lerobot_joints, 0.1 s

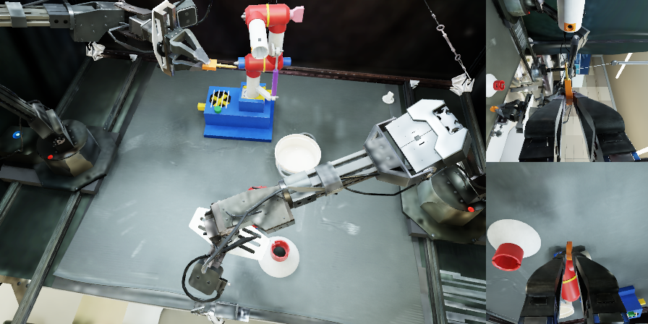R joints 25 37 -26 -10 81 -45, -182 9 78, 18 2 -98, 29 95 7, 5. L joints 42 -18 40 -94 65 19, 69 99 329, -41 -91 -7, 0 -8 100, 7. Camera -426 -59 777, 53 9 -84, 15 -99 -2
{"right_j1.pos": 24.6, "right_j2.pos": 37.5, "right_j3.pos": -26.3, "right_j4.pos": -9.8, "right_j5.pos": 80.9, "right_j6.pos": -45.2, "right_grip.pos": 9, "left_j1.pos": 42.0, "left_j2.pos": -17.9, "left_j3.pos": 39.9, "left_j4.pos": -94.3, "left_j5.pos": 65.0, "left_j6.pos": 19.4, "left_grip.pos": 11}

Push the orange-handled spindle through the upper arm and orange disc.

{"right_j1.pos": 23.8, "right_j2.pos": 34.1, "right_j3.pos": -22.4, "right_j4.pos": -23.1, "right_j5.pos": 84.4, "right_j6.pos": -34.6, "right_grip.pos": 0, "left_j1.pos": 45.7, "left_j2.pos": -18.5, "left_j3.pos": 41.1, "left_j4.pos": -98.1, "left_j5.pos": 64.6, "left_j6.pos": 23.5, "left_grip.pos": 0}
